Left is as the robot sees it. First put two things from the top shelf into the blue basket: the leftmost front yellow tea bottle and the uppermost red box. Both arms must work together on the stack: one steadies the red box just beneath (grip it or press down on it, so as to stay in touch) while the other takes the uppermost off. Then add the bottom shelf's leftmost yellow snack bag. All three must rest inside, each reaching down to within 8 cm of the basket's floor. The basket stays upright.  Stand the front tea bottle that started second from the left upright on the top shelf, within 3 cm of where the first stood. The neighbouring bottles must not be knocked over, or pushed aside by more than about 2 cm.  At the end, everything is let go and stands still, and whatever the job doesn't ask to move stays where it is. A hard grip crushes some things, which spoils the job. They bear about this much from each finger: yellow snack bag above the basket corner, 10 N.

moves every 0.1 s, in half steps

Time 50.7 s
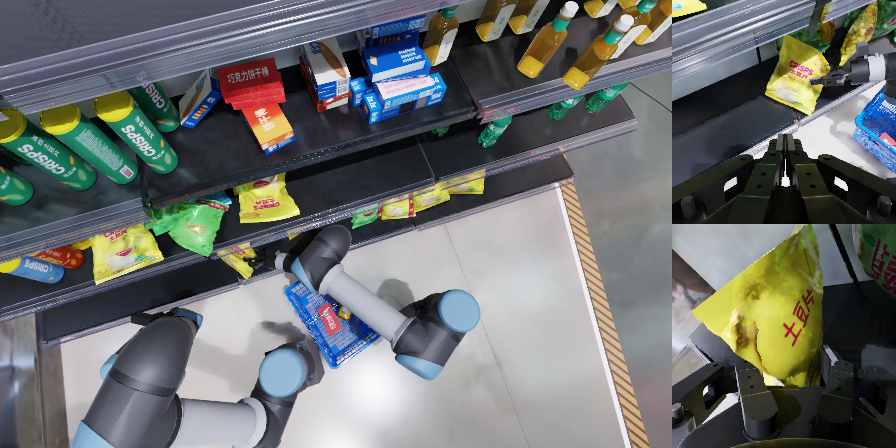C571 R408894347411537526544556570049 L370818282514579560598500478001

R539474468507494495500
R552468458510492493500
R576460444514482487500
R591458439515476485500
R607460441517464480500
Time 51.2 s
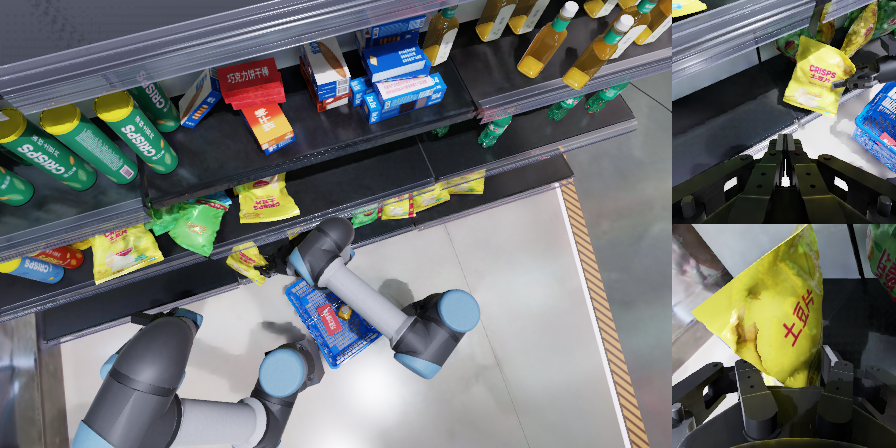C571 R423887337411542519539546580049 L370818282514579560598500478001

R613464449519458479500
R619474462519452479500
R617480469518450481500
R616490481520446485500
R615492484520444487500
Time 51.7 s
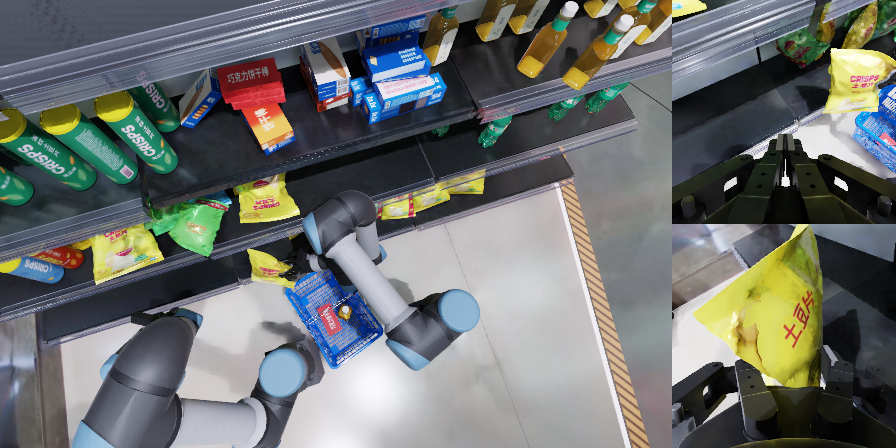C571 R449882329416554493510529595049 L370818282514579560598500478001

R615498490521442489500
R616500492521442489500
R609510495523442492500
R603514493524442494500
R586526492522444495500
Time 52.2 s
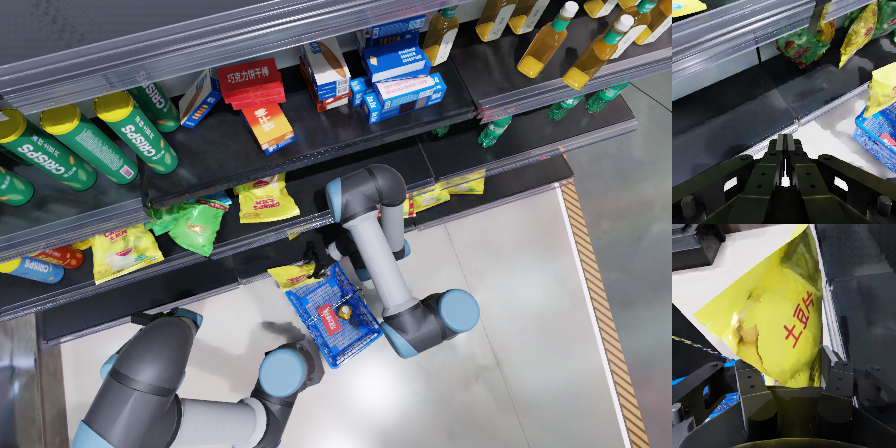C571 R473883327429563468468512594049 L370818282514579560598500478001

R574530490522448495500
R554546488520450496500
R543554484521450498500
R530570478522448499500
R523578473522446499500
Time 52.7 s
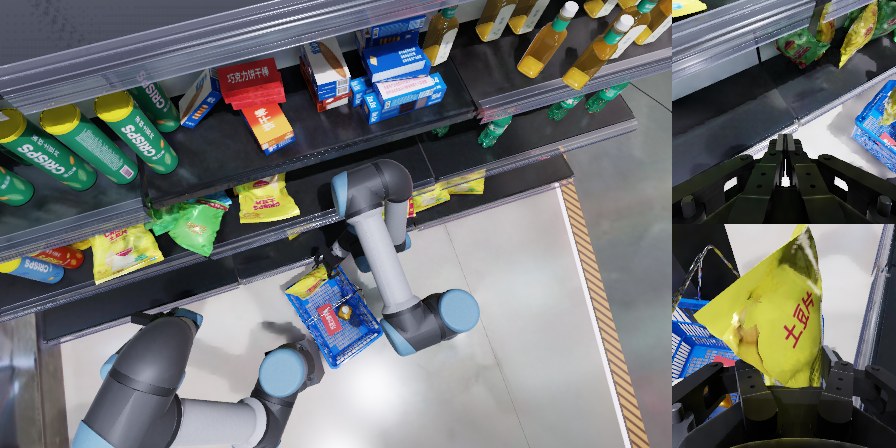C571 R484894325447571454434498575049 L370818282514579560598500478001

R518584471520446500500
R518582471518448501500
R518576471518452501500
R519572472518454501500
R514562468516456502500
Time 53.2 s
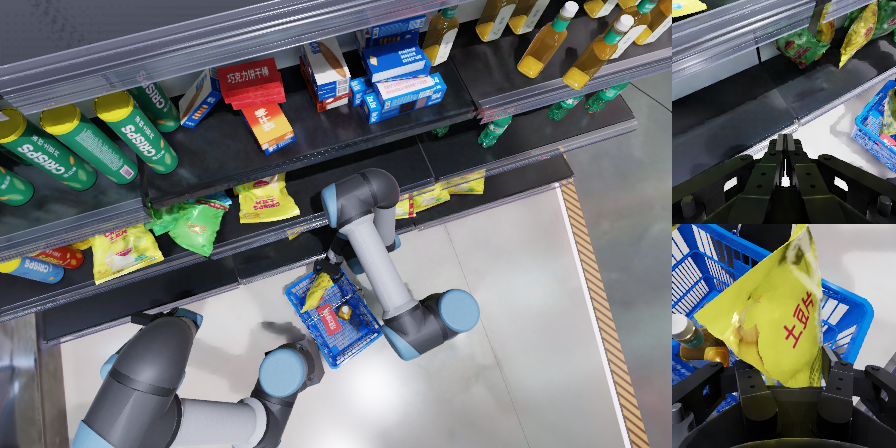C571 R487911320465578449411488544049 L370818282514579560598500478001

R513556464514456503500
R507540456510456502500
R502530454510454502500
R498514451504458505500
R499506452502464506500
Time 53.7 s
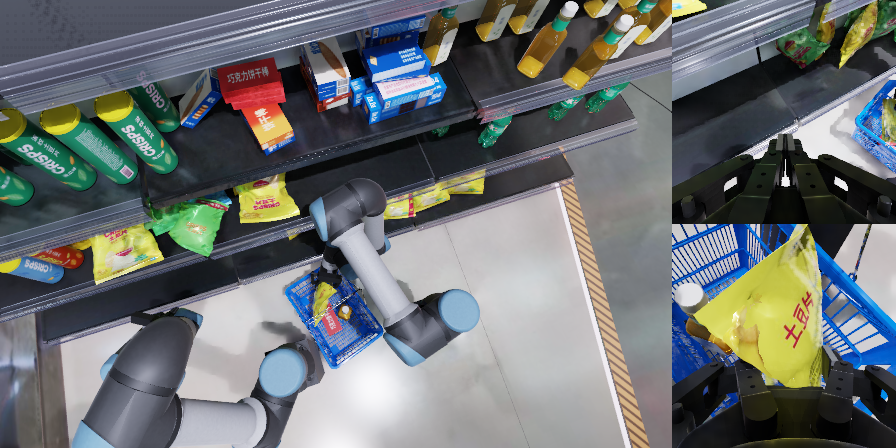C571 R488917311480582446402483511049 L370818282514579560598500478001

R503504457499474503500
R505506465498482501500
R504520479498490501500
R503534488
R504540494
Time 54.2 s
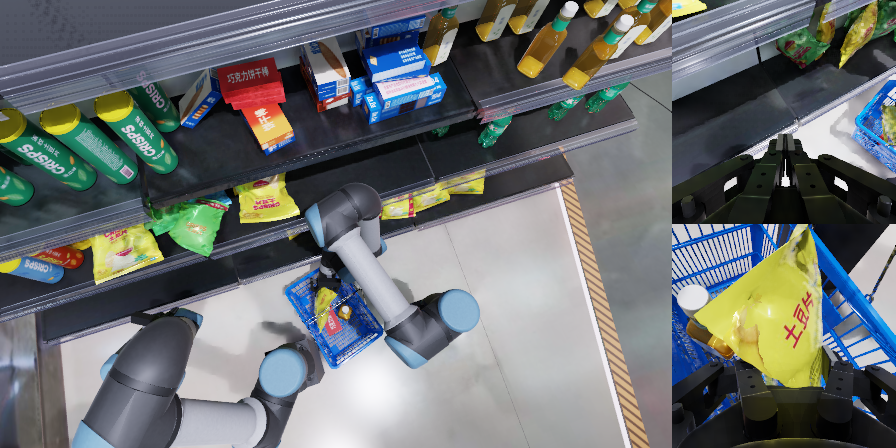C571 R488920307484581444402481500049 L370818282514579560598500478001

R504538494
R504528494
R504524494
R504512494
R504508494
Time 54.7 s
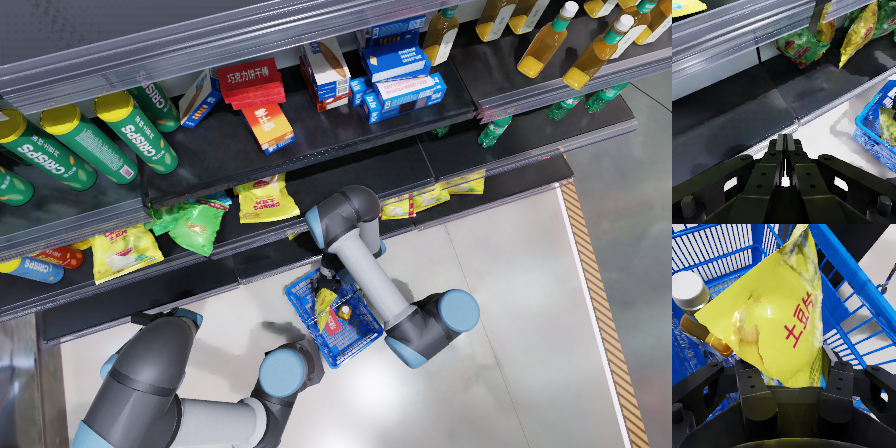C571 R488925307484581444402481500049 L370818282514579560598500478001

R504504494
R504504494
R504504494
R502504495
hold
hold
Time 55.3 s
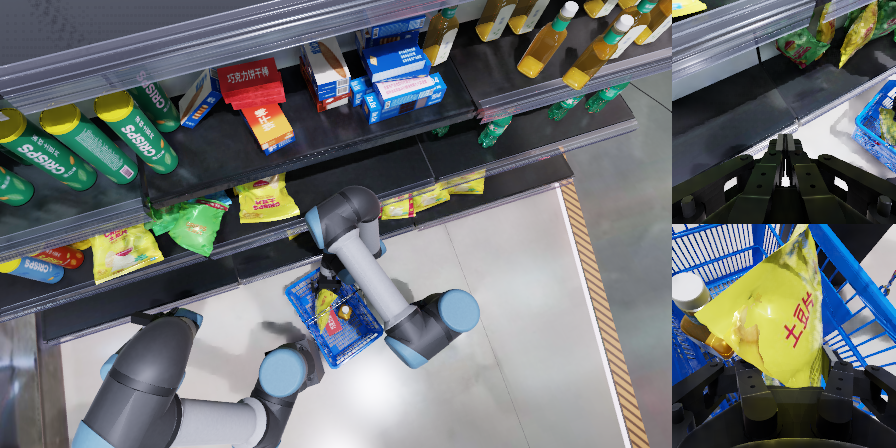C571 R488925306484581443402481500049 L370818282514579560598500478001

hold
hold
R500500500500500500529
R500498500500500500529
R501498502500500500527
R501498502500500500514
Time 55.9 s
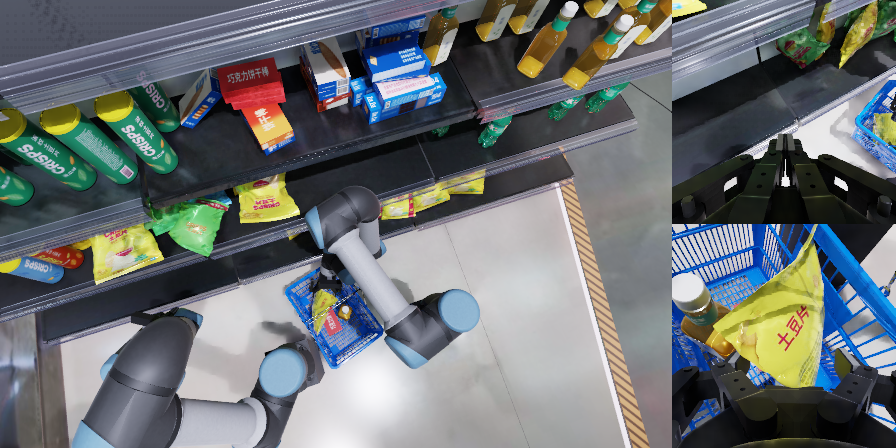C571 R488925306484581443402481500077 L370818282514579560598500478001

hold
R499496503
R501486508
R504476514
R507456525
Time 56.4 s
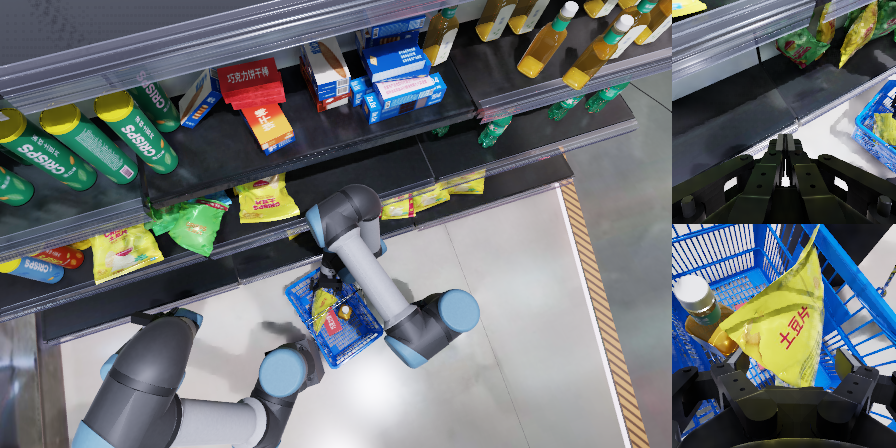C571 R489924307485581443402481500078 L370818282514579560598500478001

R508442534
R509428535502502499500
R508426534
R505412517507506497500
R504400505513510494500
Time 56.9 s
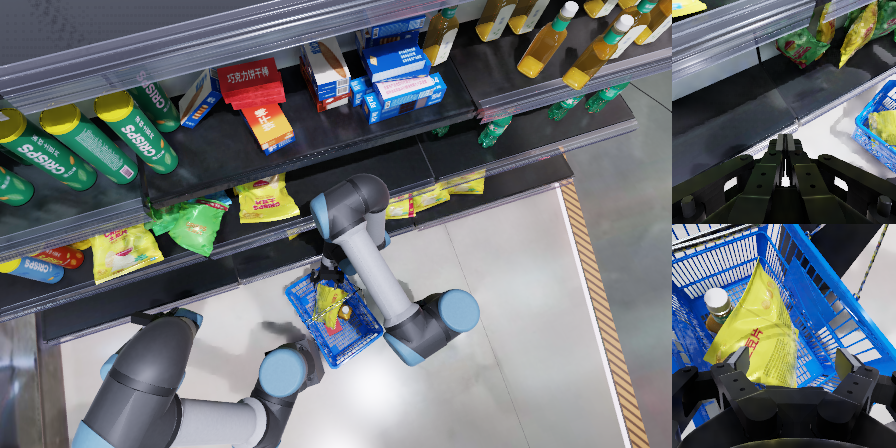C571 R491907313484582446402483502078 L370818282514579560598500478001

R504390489517514493500
R504392485515516494500
R507394486510514493500
R511396491508514492500
R520394500501514493500
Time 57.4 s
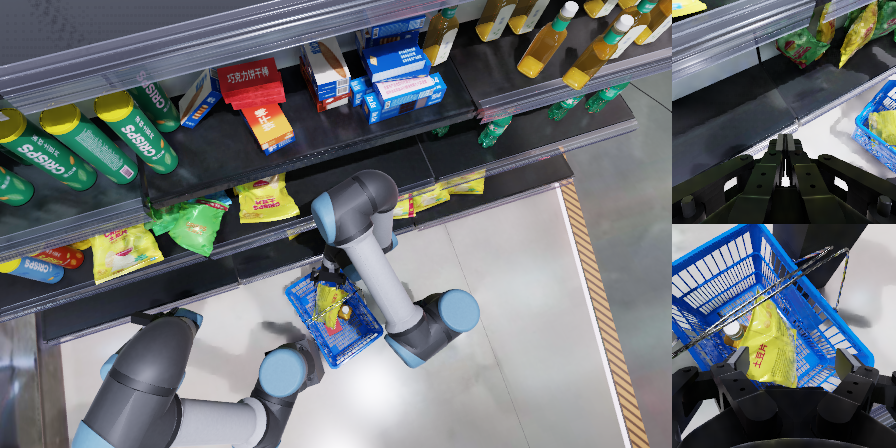C571 R493883310484588455401488511078 L370818282514579560598500478001

R525392507498514494500
R534390518489516496500
R535390526488516497500
R539394535483516496500
R538396538484514498500
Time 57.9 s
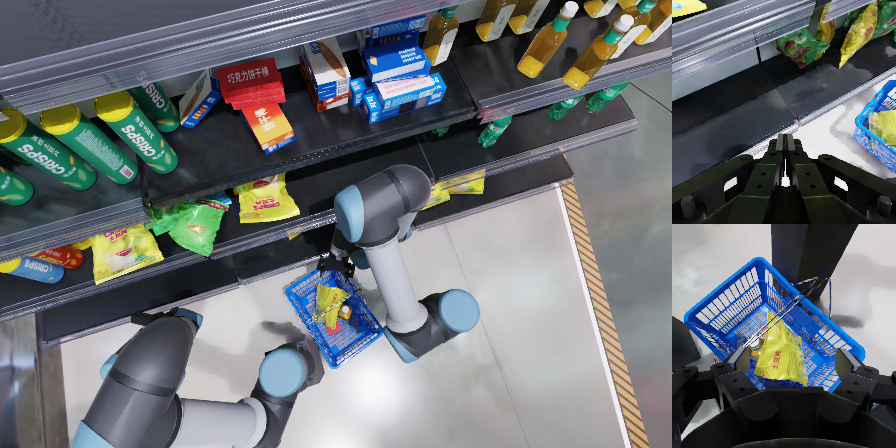C571 R500860315482584449403493524078 L370818282514579560598500478001

R540400542482514499500
R539398544483514501500
R538396547483516501500
R539394551486518502500
R542388554486522502500
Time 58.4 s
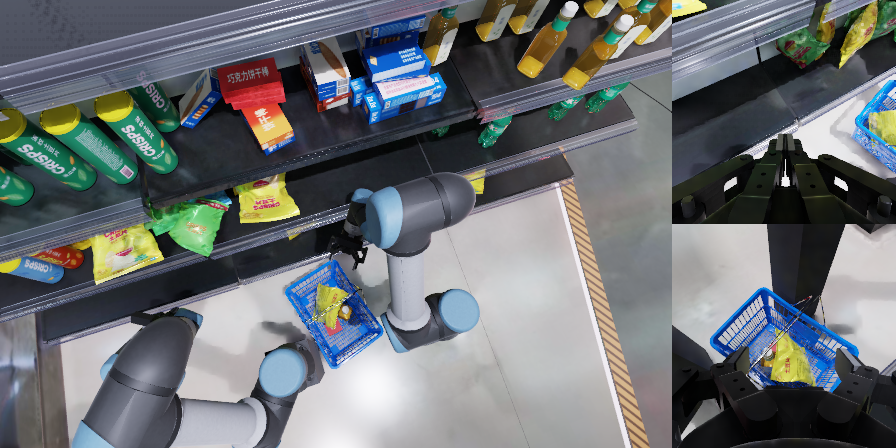C571 R509837324475576440407498536078 L370818282514579560598500478001

R546382557487526501500
R550376561488532503500
R553376562490538502500
R560374564493544503500
R563370562494550502500
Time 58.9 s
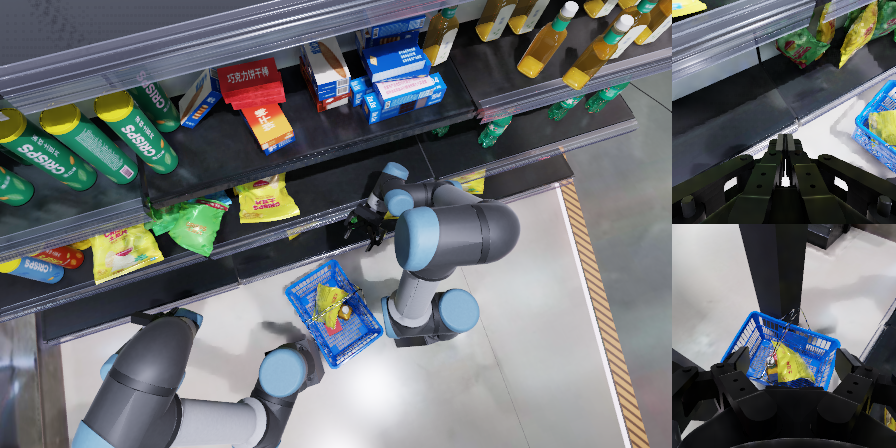C571 R520813335460571441418501557078 L370818282514579560598500478001

R569370560497556503500
R571370559497560503500
R573372554499562503500
R574374551499564503500
R576376546501566502500
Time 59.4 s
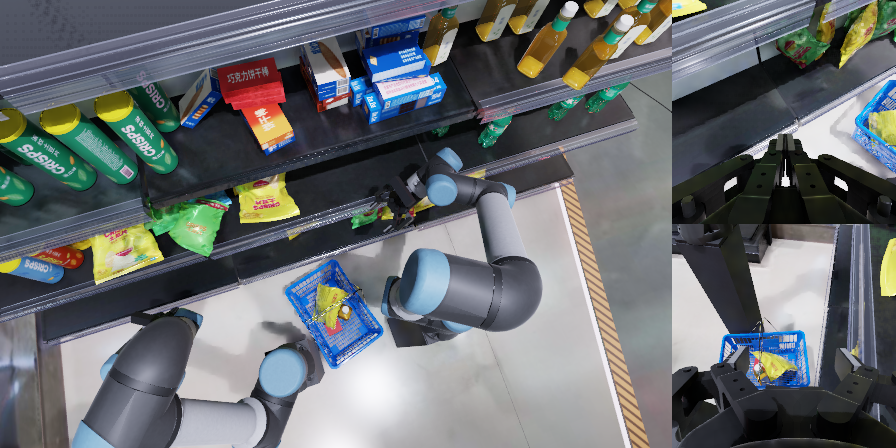C571 R537781348435568467456501590078 L370818282514579560598500478001

R576380546503568501500
R575382542502568499500
R574384540502568499500
R575384538502566499500
R575386538504566498500
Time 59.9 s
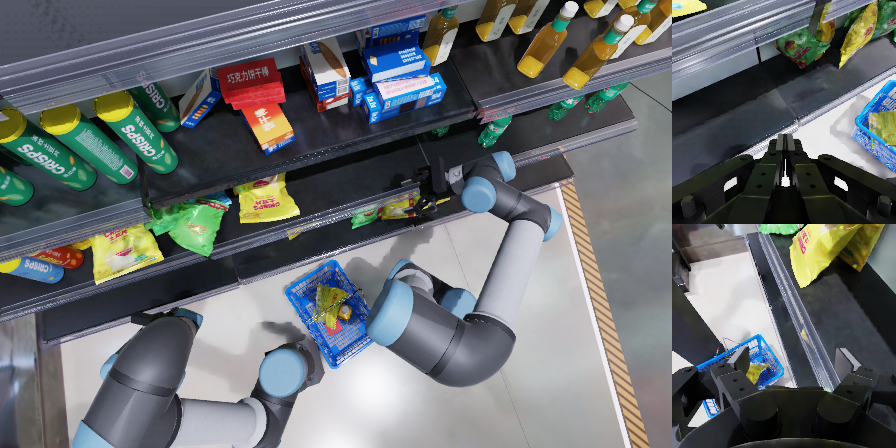C571 R554756357427568504507501600078 L370818282514579560598500478001

R576386539504566498500
R577386539504568498500
R577384539502568499500
R577384539502568499500
R577384543502566499500
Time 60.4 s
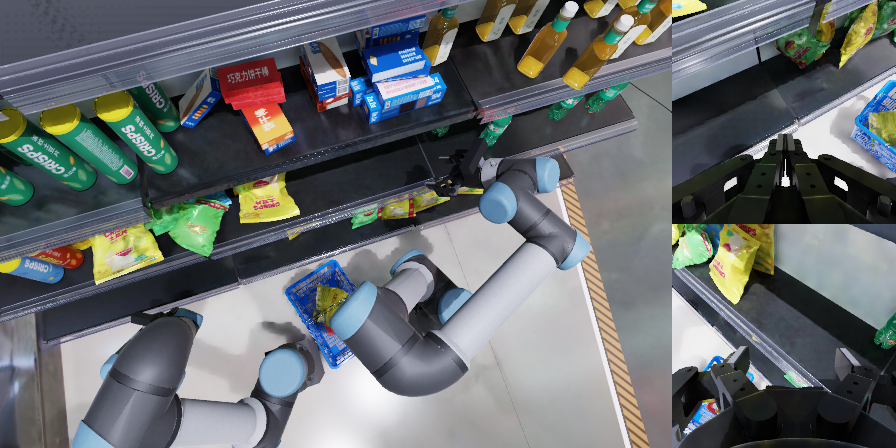C571 R571731365440568541556499583078 L370818282514579560598500478001

R578386545504564498500
R576388550504562500500
R576390555504560500500
R574392562505556502500
R576394565505552502500
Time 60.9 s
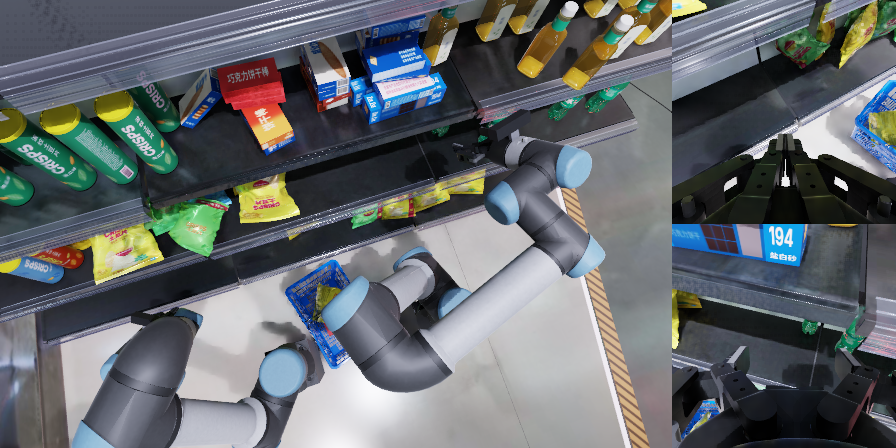C571 R588706377465567566587497549078 L370818282514579560598500478001

R578396571506548504500
R582398574506548504500
R585398577508546503500
R587400576510544502500
R593400575510542502500
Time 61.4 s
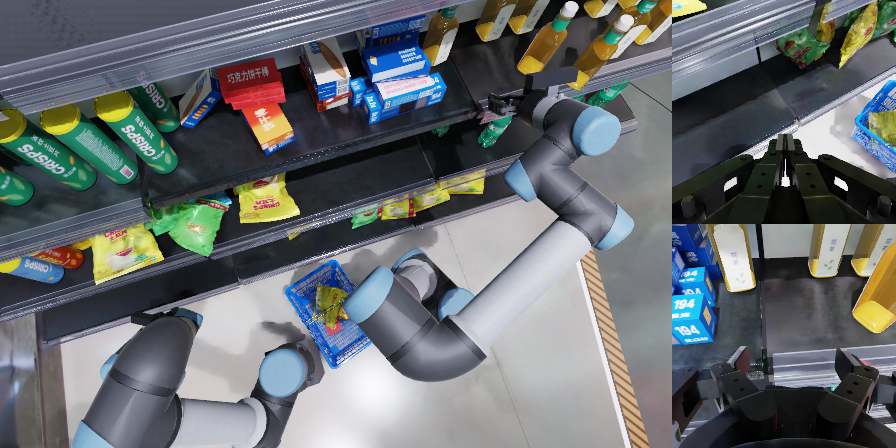C571 R605686392487563577598498518078 L370818282514579560598500478001

R594400573512542503500
R593402571512540503500
R590406568512538503500
R577420558509532501500
R564434549509528501500
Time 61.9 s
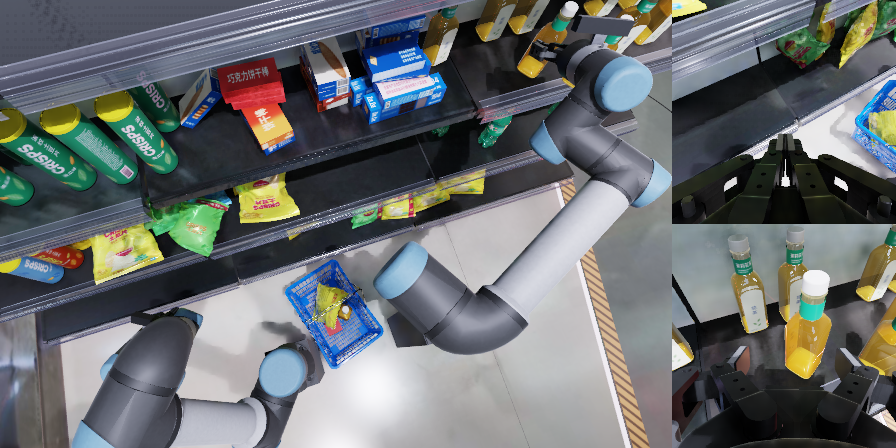C571 R626664409512555582599500486078 L370818282514579560598500478001

R542454532506518499500
R530468524504512500500
R513484510
R507492506
hold
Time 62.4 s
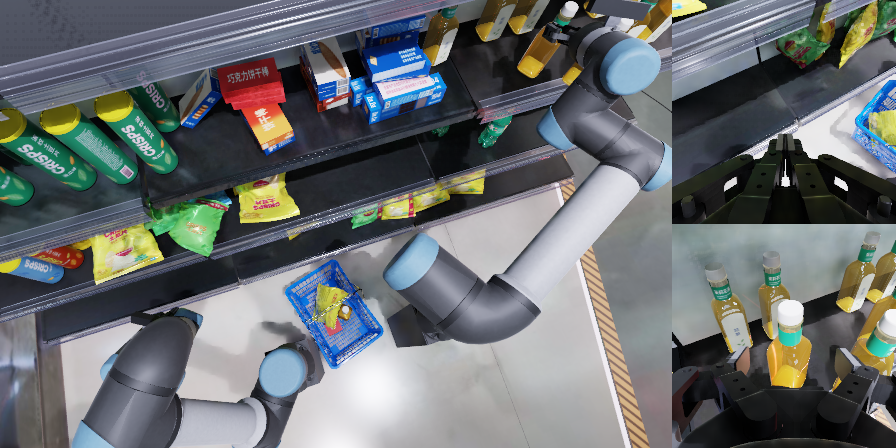C571 R631659412518553583598500478078 L370818282514579560598500478001

hold
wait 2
R501504508500500500477
R503510518500500500477
R505522537500500500479
R508530549502500499494
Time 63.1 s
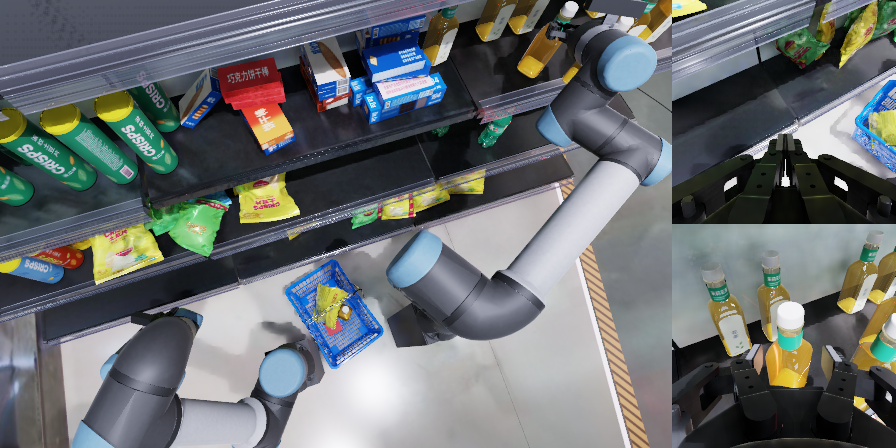C571 R632661416518553583598500478055 L370818282514579560598500478001

R508534555
R509534553
R510532548
R511530545
R509524535
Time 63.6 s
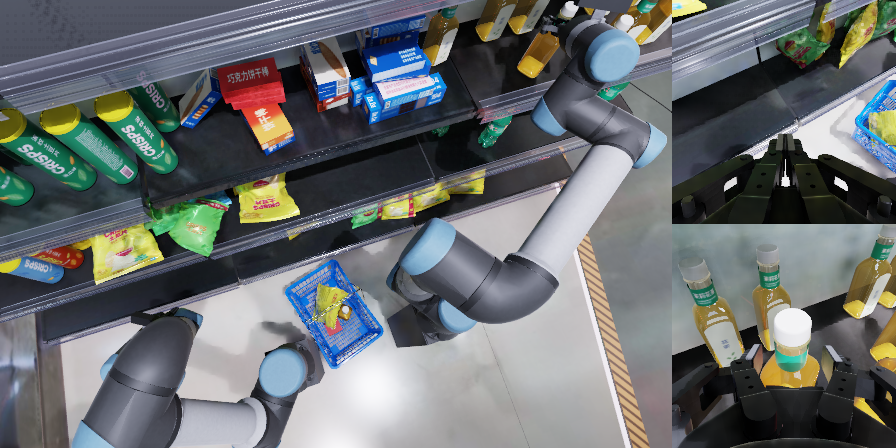C571 R634668427518553583598500479055 L370818282514579560598500478001

R505518528
R501508513
R501504506
hold
hold
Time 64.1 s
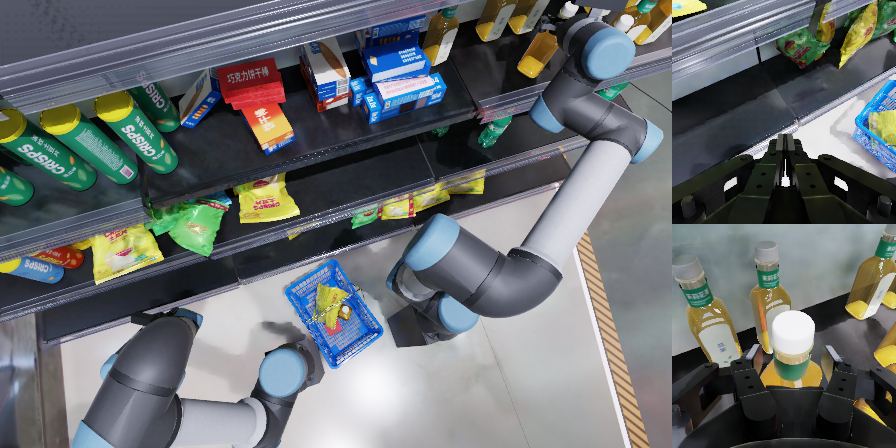C571 R635669430518553583598500479055 L370818282514579560598500478001

R500500500498500501460
R500500500498500501460
R500498500500500500460
R500498500500500500462
R500500500500500500475
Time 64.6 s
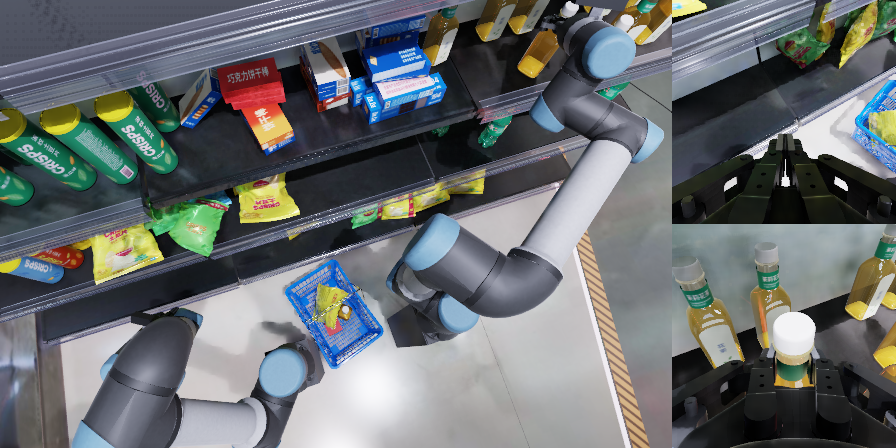C571 R635669430518553583598500479025 L370818282514579560598500478001

R500500500498500501475
R500500500500500500475
R500498500
R498494501
R498490501
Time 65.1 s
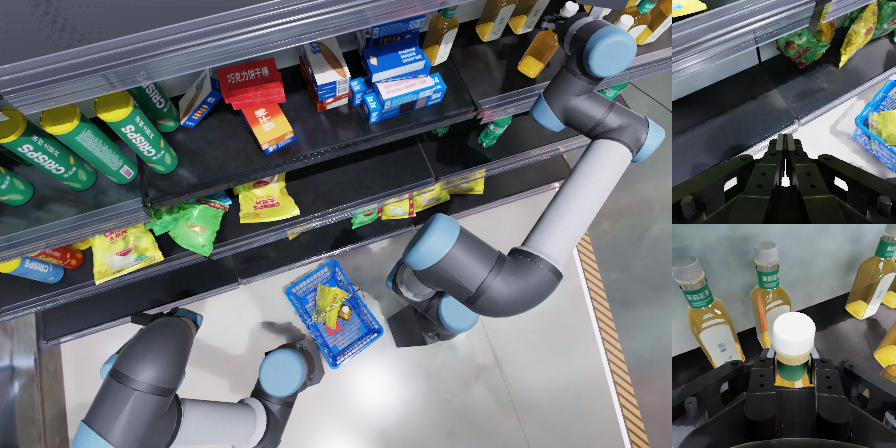C571 R635669430518553583598500478025 L370818282514579560598500478001

R497486488
R495482474
R493480468
R492480471
R495486483
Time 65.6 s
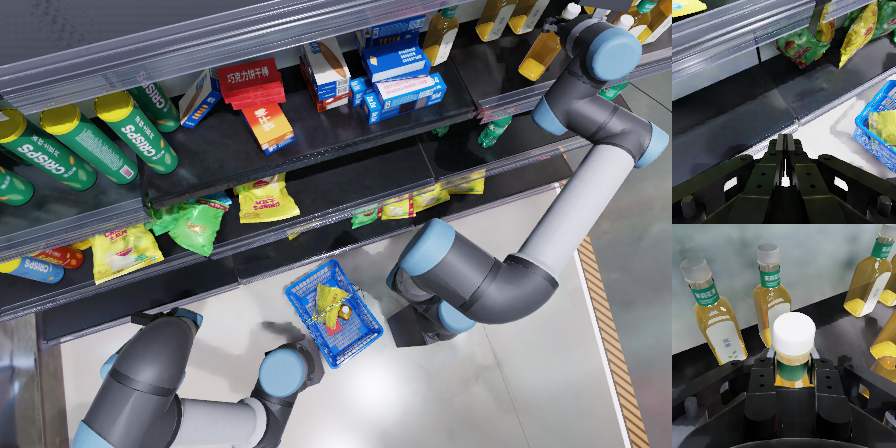C571 R634667425518554582598500478025 L370818282514579560598500478001

R498490490
R498494496
R499494498
R499496498
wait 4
R488494497
R476492495
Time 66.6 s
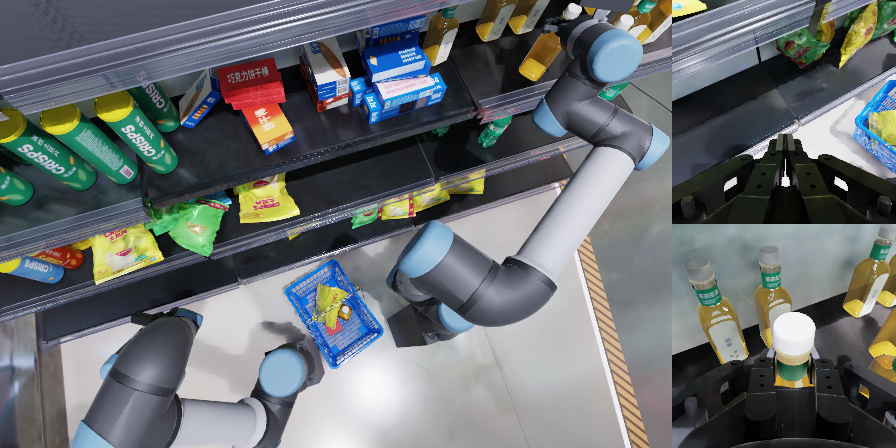C571 R633665424518553583598500479025 L370818282514579560598500478001

R449486492500496500490
R430484489
R399478482500492500490
R383478480500494500490
R378486480500492500490
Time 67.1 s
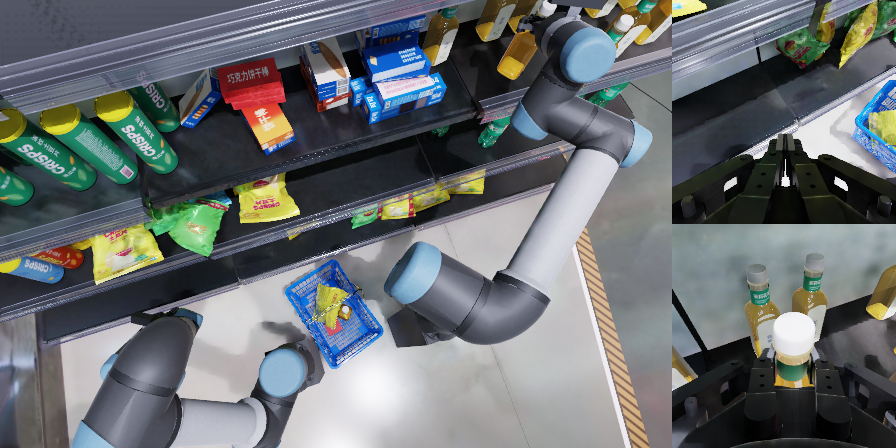C571 R614661421515552584599500483025 L370818282514579560598500478001

R386494482498494501490
R410510484498494501490
R427520488
R456536493500496500490
R468542496
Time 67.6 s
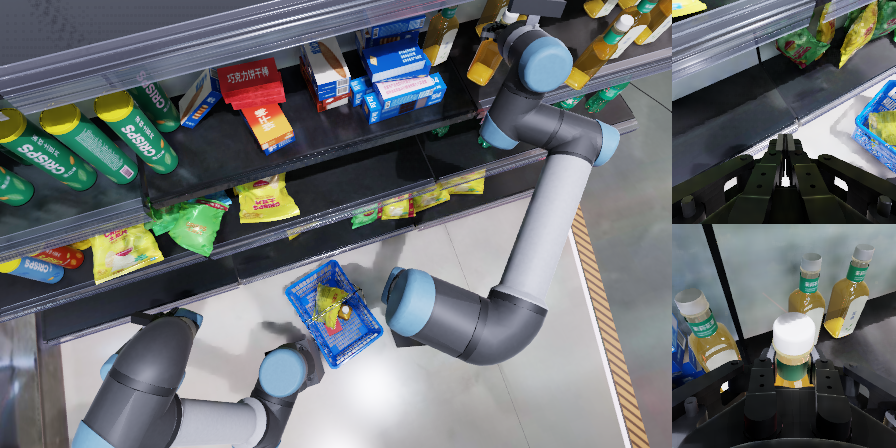C571 R597664418512553584599500487025 L370818282514579560598500478001

R488538497
R493530499
R499518498
R498514501
R500508500
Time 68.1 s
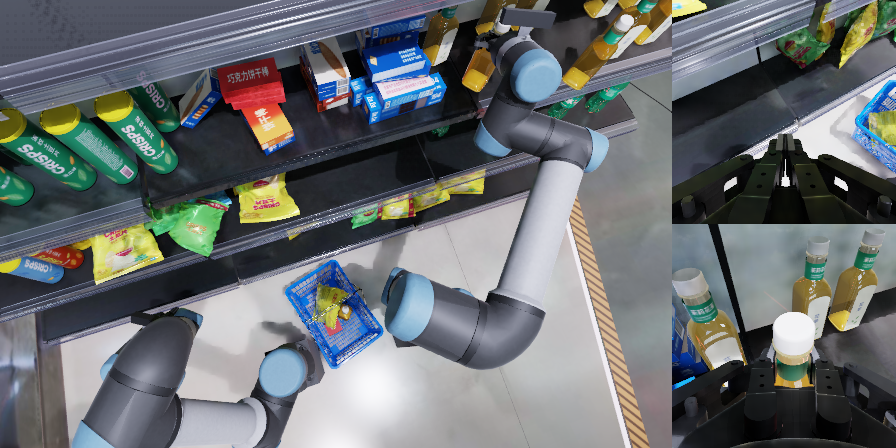C571 R595669418511553584599500487025 L370818282514579560598500478001

R500506500
hold
hold
hold
R500500500500500500533
R499500498500500500533
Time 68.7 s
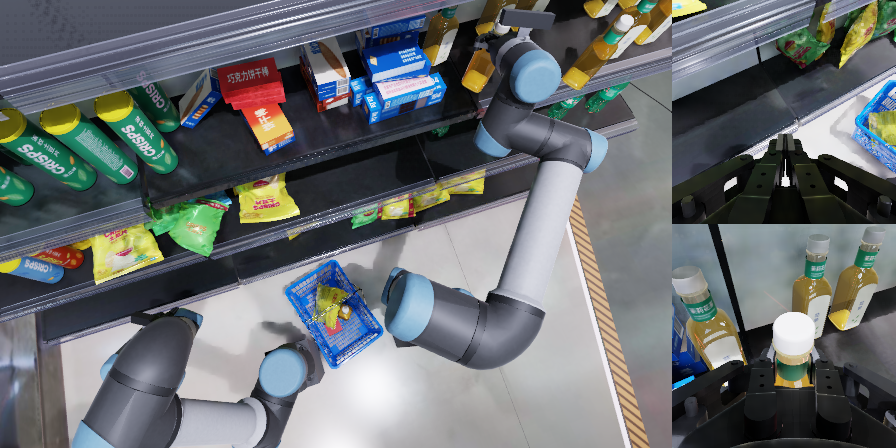C571 R595669418511553584599500487030 L370818282514579560598500478001

R499500498500500500533
R499500498500500500524
R499494492498500501511
R497490482
R495478463
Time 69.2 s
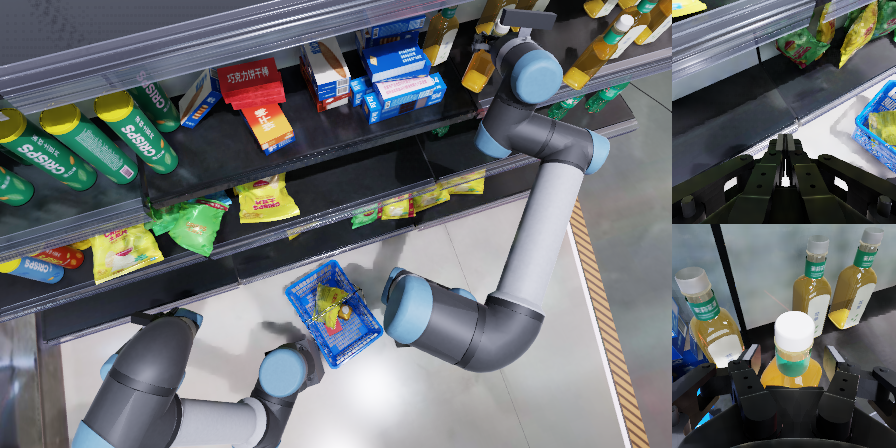C571 R595667416511553584599500487058 L370818282514579560598500478001

R495472452
R493462438
R491456432
R492454430
R493456433
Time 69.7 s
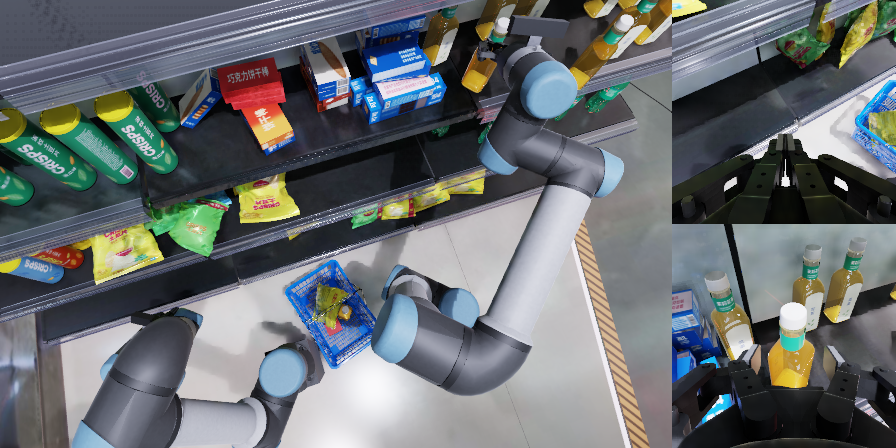C571 R593659402511553584599500487058 L370818282514579560598500478001

R496466450
R495474463
R497488484
R499494492
hold
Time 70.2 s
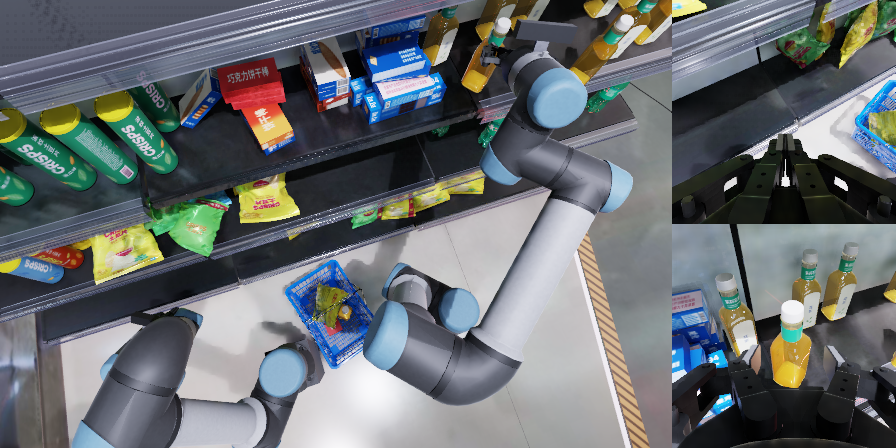C571 R592655396511553584599500487058 L370818282514579560598500478001

hold
hold
hold
hold
hold
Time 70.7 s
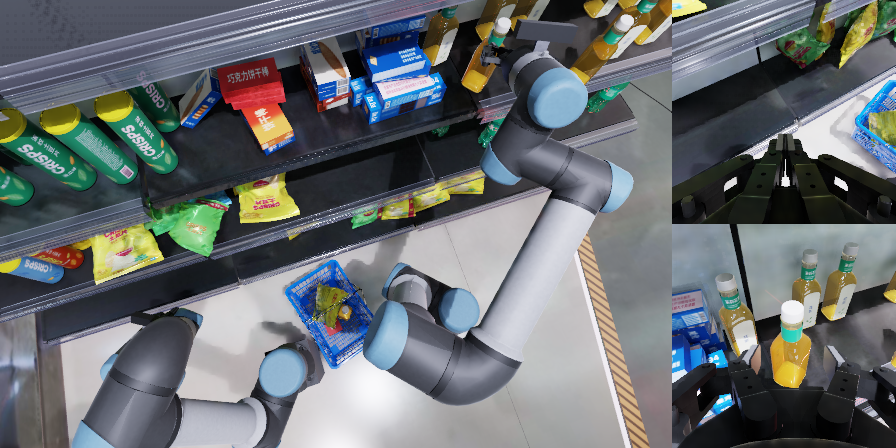C571 R592655396511553584599500487058 L370818282514579560598500478001

hold
hold
hold
hold
hold
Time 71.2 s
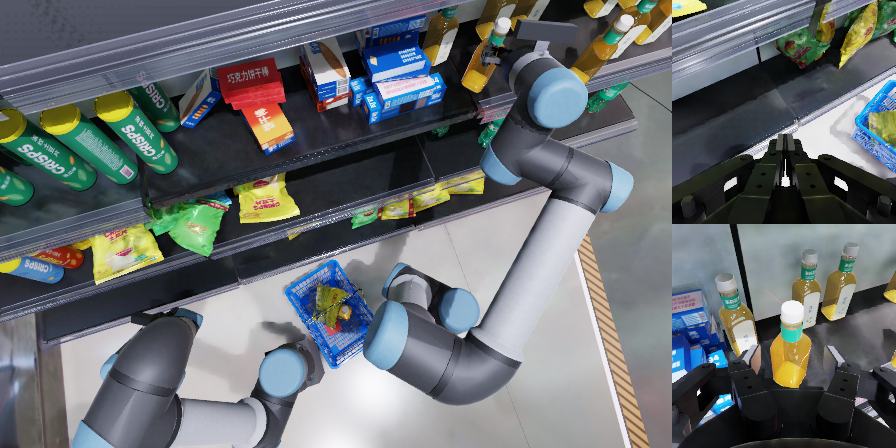C571 R592655396511553584599500487058 L370818282514579560598500478001

done
